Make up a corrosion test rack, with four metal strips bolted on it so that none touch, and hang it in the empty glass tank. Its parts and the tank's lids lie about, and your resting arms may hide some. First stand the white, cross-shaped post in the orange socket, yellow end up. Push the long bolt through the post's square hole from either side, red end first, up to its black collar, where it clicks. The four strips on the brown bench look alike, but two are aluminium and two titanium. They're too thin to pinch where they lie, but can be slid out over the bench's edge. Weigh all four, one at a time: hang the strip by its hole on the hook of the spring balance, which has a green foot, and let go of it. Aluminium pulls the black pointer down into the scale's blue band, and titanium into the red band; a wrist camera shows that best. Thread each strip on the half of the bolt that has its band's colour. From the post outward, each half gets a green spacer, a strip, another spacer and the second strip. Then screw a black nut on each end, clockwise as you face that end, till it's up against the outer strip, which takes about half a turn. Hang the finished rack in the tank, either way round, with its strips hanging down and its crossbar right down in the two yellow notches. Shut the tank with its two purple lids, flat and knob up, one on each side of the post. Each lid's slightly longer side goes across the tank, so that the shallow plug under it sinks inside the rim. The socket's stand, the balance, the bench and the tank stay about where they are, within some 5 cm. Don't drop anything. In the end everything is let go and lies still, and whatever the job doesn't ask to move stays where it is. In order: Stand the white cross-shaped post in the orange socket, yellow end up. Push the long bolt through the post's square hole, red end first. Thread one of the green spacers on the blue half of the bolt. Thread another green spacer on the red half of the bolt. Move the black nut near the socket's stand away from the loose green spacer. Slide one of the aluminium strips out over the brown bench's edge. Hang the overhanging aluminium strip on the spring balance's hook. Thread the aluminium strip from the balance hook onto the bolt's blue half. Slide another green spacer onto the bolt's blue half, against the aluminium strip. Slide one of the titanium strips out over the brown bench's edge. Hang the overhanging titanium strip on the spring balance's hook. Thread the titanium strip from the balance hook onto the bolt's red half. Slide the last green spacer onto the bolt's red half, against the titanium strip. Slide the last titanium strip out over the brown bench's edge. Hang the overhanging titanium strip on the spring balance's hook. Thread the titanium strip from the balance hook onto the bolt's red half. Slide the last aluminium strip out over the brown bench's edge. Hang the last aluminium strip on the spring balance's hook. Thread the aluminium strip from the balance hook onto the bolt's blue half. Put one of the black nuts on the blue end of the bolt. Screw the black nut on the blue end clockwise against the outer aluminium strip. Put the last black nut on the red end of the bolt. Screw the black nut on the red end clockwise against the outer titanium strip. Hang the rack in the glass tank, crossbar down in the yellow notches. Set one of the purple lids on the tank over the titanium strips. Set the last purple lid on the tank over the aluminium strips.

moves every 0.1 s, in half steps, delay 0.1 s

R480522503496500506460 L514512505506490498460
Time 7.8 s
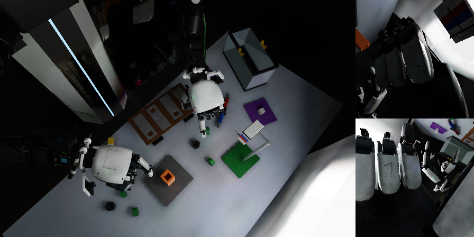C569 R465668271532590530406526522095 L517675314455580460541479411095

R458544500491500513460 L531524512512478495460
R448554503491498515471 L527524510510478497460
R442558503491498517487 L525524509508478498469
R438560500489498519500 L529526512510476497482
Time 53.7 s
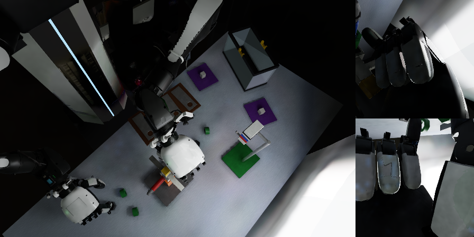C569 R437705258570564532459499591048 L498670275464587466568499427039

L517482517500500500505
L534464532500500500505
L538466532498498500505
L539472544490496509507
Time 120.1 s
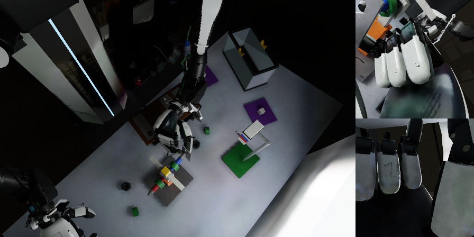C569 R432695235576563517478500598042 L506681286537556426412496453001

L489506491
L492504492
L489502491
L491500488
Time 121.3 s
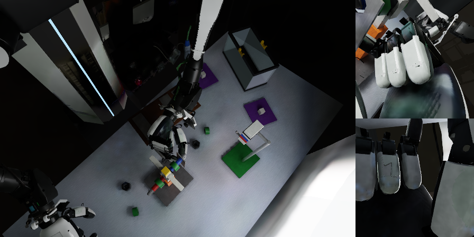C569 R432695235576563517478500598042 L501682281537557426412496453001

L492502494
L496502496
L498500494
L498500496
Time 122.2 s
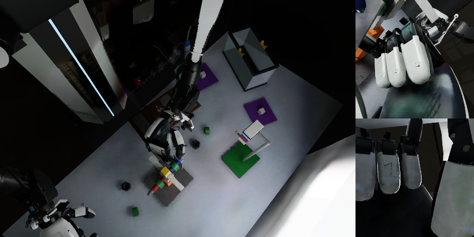C569 R432695235576563517478500598043 L500682280537557426412496453002

L500500500500500500512
L500502500502500500509
L500502500502500500507
L500500500500500500505
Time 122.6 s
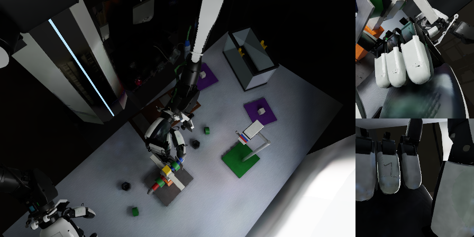C569 R432695235576563517478500598043 L500682280537556426412496453009

L502500500500500500505
L500502500500500500505
L479496521500500500505
L458490540
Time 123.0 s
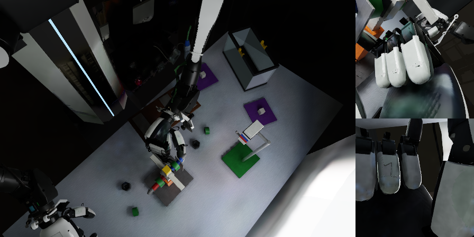C569 R432695235576563517478500598043 L500681280538555426412496452010

L454492539
L477504545511498515536
L499510554520492527536
L523514551522490531528
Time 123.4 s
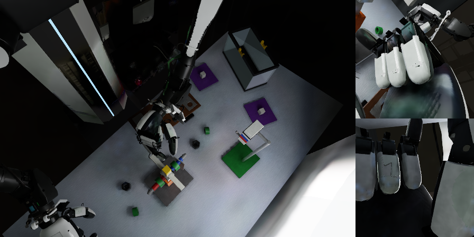C569 R432695235576563517478500598043 L493681287534561429413492452024

L532512538520490531517
L542512532520488529511
L546512529520488527507
L548512527518488527506
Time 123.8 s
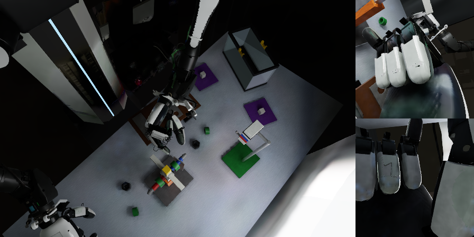C569 R432695235576563517478500598043 L498685294521579442421480443041

L550512527518486527505
L554514527519486525505
L554514527519486525505
L554512527517484523505
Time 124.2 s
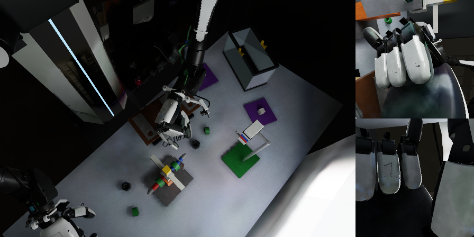C569 R432695235576563517478500598043 L506688300504591458433471431042

L552512527517482525505
L552512527519482525505
L554510527519482523500
L554510527519480523500
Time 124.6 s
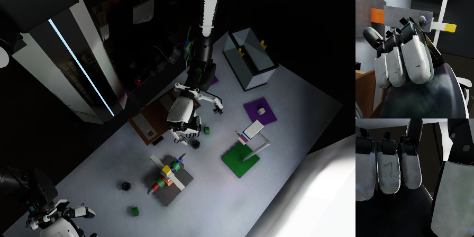C569 R432695235576563517478500598043 L514691306489595471448469420042

L554512529519480523500
L554512529517478523500
L556512529517478521500
L554510529519476521500
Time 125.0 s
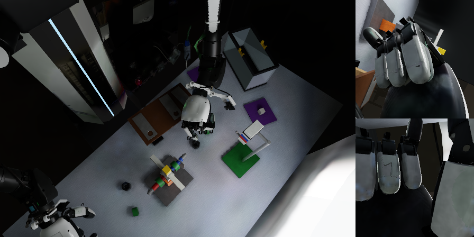C569 R432695235576563517478500598043 L522694311473594481467472410042

L554510529519476521500
L554512529519474521500
L554512529519476517500
L539508518513484509500
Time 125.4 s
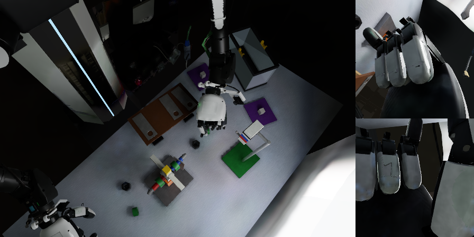C569 R432695235576563517478500598043 L529696315460591487485479403042

L535508514510486505500
L529512512513484509500
L531512512513486509500
L525508509510490505500
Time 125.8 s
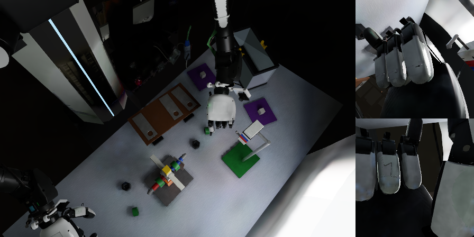C569 R432695235576563517478500598043 L535698319453588491498489401042

L516510501508492502500
L508512496508490504500
L504516494510490505500
L504516494510490503500
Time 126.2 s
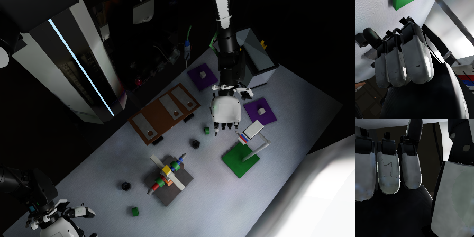C569 R432695235576563517478500598043 L538699319452587493504494400042

L504516494508492504500
L502512494506494504500
L504506496
hold
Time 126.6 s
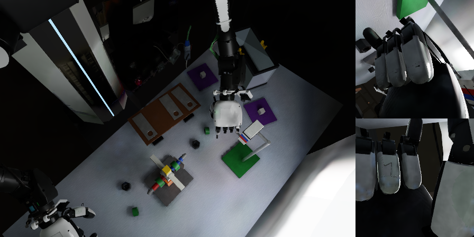C569 R432695235576563517478500598043 L538702318450586495509500400042

hold
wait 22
L479510489
L461518478500498502500
L449522477
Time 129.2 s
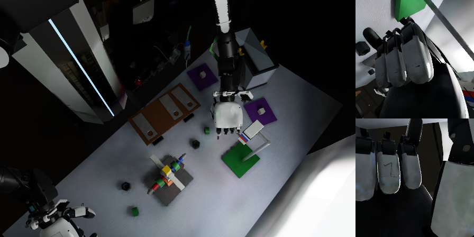C569 R432695235576563517478500598043 L538703317452588495511500401042

L447524481
L465528490
L480532497
L490522501
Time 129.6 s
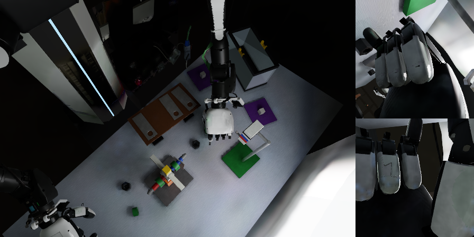C569 R432695235576563517478500598043 L530708313450586494510499401042

L496512502502500500460
L500504502502500500460
L502500502500500500471
L502500502500500500478
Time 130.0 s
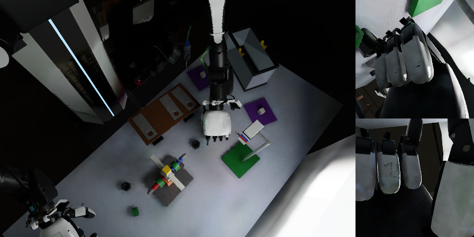C569 R432695235576563517478500598043 L530709313449586495510500401027

L502500502500500500478
L502500502500500498478
L502476500
L498450500
L502458500
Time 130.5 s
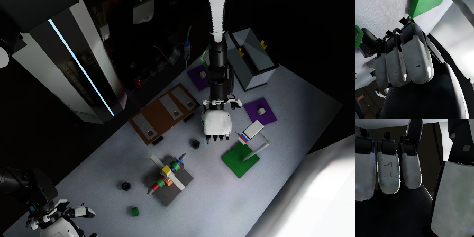C569 R432695235576563517478500598043 L530706314450586496510502401027

L504478500
L502496502
hold
L496500500
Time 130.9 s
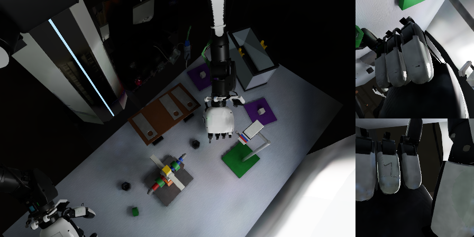C569 R432695235576563517478500598043 L531703314451587494511500401027

L496500500
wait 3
L487494491507508490490
L477490483515516479490
L464470464519508485490
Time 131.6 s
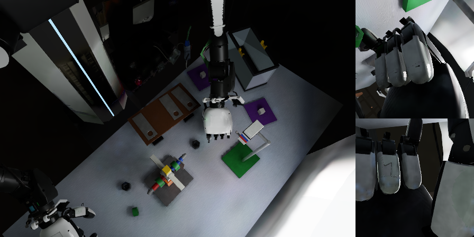C569 R432695235576563517478500598043 L530703313457590503506506400027

L459458456522496491490
L465450454522484499490
L465446456522476505490
L470446460521472511490
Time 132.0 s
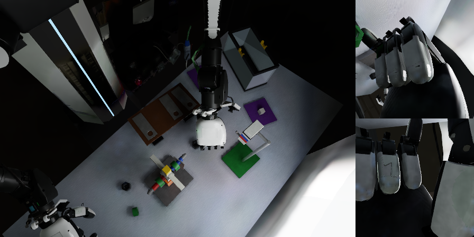C569 R432695235576563517478500598043 L524694306458590513516521404027

L474446461517472511490
L476450465515470513490
L484454469513470511490
L486456471511468511490
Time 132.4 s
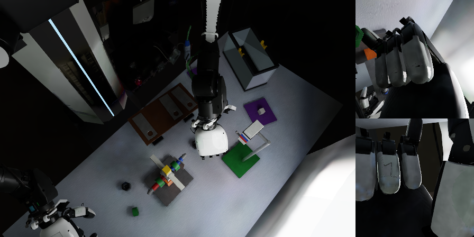C569 R432695235576563517478500598043 L519684300447584512533533412027

L486454469511468511490
L486456469509468510490
L484458469507468512490
L482464469505468512490
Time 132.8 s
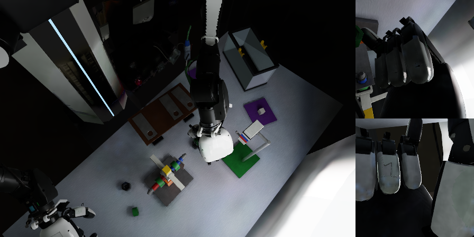C569 R432695235576563517478500598043 L516677295439579504548541423027

L484468469505466512490
L484480473502480508490
L487490479500492502490
L487494485
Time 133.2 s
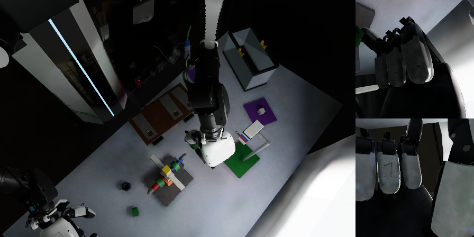C569 R432695235576563517478500598043 L513672290433574494558547433027

L489496487500498502490
L489496485500496502490
L491494484
L489494487500498502490
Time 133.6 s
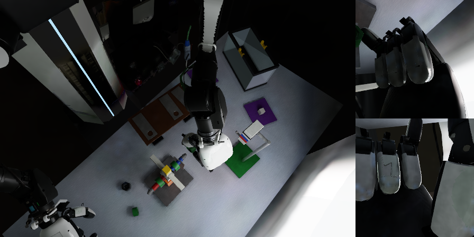C569 R432695235576563517478500598043 L510671288433574493559548435027

L495496490
L500498496
hold
hold
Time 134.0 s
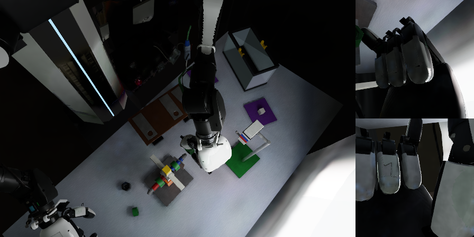C569 R432695235576563517478500598043 L510671287433574493559548435026

hold
L498496492
L493494488500498498490
L491494486
L487496487
L489498487
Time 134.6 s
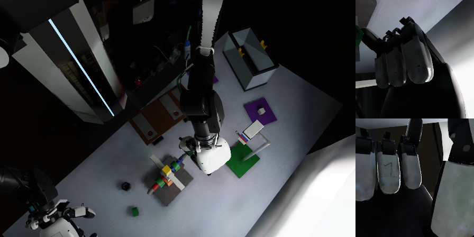C569 R432695235576563517478500598043 L508670285433574492560547436026

L491500490
L491500490
L491500490
L491500490
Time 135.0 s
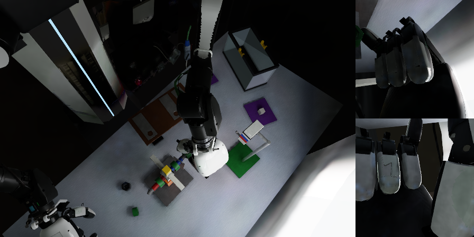C569 R432695235576563517478500598043 L507670283433574492560547436026

L489498491
L489498489
L489498487
L487498487
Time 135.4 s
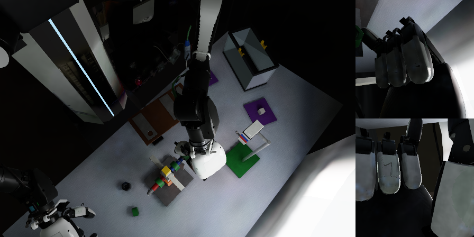C569 R432695235576563517478500598043 L505670281433574492560548436026

L487498487
L487500487
L487500487
L487498487
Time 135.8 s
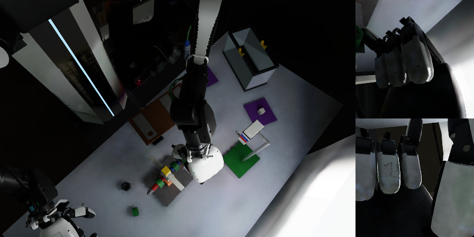C569 R432695235576563517478500598043 L503670280433574493560548436026

L485498487
L485498487
L485500487
L487500489
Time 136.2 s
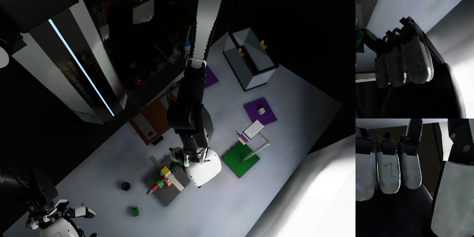C569 R432695235576563517478500598043 L501670277433574493560548436026

L492500494
L496500498
L496500500
L498500500
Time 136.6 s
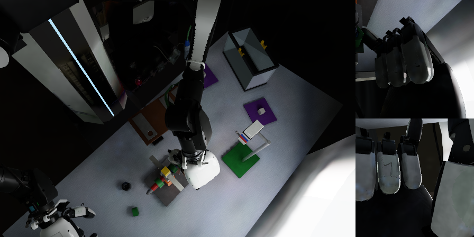C569 R432695235576563517478500598043 L500670276433574494559548436026

hold
L498500498500500500524
L498500500500500500524
L498500500500500500516
L500500500500500500511
L500500500500500500508
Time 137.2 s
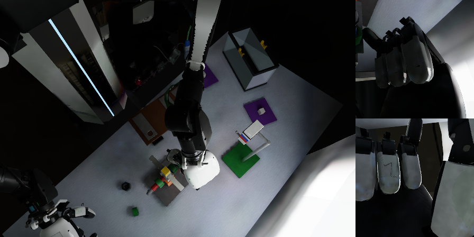C569 R432695235576563517478500598043 L500670276433574494559548436038

L500500500500500500506
L500500500500500500505
L500500500500500500505
L500500500500500500505
L523486511502508496505
L545470521503516490505
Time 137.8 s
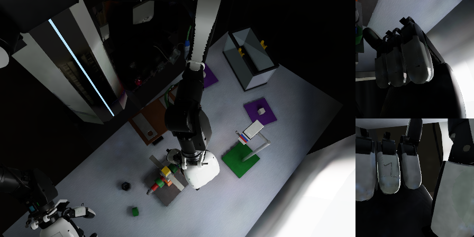C569 R432695235576563517478500598043 L500670277433574495558548435039

L548446529501518488507
L540434538501520486507
L511446545501526486506
L485464547501532484505
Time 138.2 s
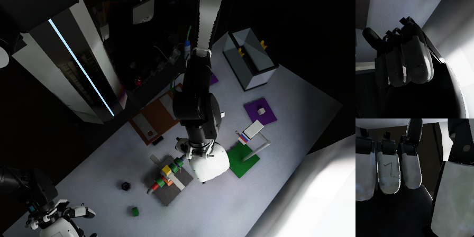C569 R432695235576563517478500598043 L508658283442581507551543426042

L469486550505536484505
L465498552509536483505
L465508550509534483505
L467512550509534483500
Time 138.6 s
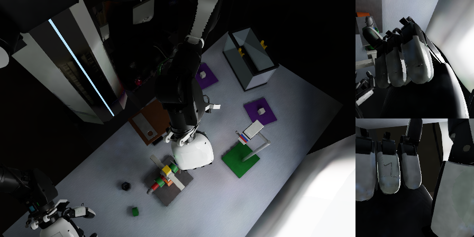C569 R432695235576563517478500598043 L501657292455586524536542417042

L467518548509536483500
L467522548509536483500
L465526546509536481500
L464528544509536481500
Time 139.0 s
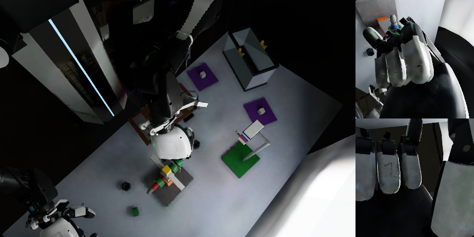C569 R432695235576563517478500598043 L495659299471589536522543412042

L464530544507538484500
L464530542507538486500
L462530542505538486500
L462530540503538486500
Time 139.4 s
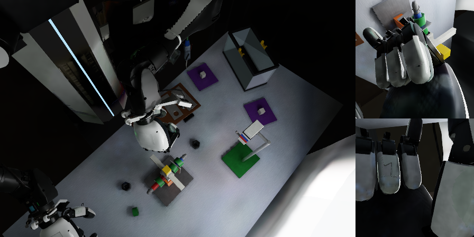C569 R432695235576563517478500598043 L489665308494589545503545411042

L458532540501540488500
L458534540501540488500
L460538536501538490500
L466536532502532494500
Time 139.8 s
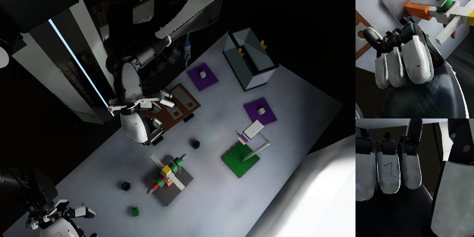C569 R432695235576563517478500598043 L483670313511589545487546412042

L471532526502526496500
L483520517500516498500
L489520511500510498500
L494520508500506498500
